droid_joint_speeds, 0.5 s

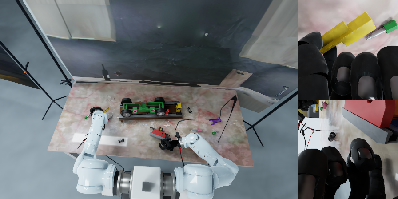R joints -68 -43 31 -76 -148 23 -66, 327 -108 18, 54 45 -71, 49 -86 -17, 46, tips -41 -114 201, -14 -169 194, -6 -127 125, 12 -123 117, 18 -112 91. L joints 74 -61 -79 -76 78 23 -39, 524 420 49, 20 -17 -96, 64 77 0, 11, tips 0 135 206, 11 144 192, 4 121 123, 13 120 110, 29 119 94. Camera -91 -23 1274, 54 3 -84, 5 -100 0

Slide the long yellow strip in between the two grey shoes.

[0.00, 0.00, 0.00, 0.00, 0.00, 0.00, 0.00, 0.50, 0.000, 0.000, 0.000, 0.000, 0.000, 0.000, 0.000, 0.000, 0.000, 0.000, 0.000, 0.000, 0.000, 0.000, 0.000, 0.00, 0.00, 0.00, -0.01, 0.00, 0.00, 0.00, 1.00, 0.000, 0.000, 0.000, 0.000, 0.000, 0.000, 0.000, 0.000, 0.000, 0.000, 0.000, 0.000, 0.000, 0.000, 0.000]
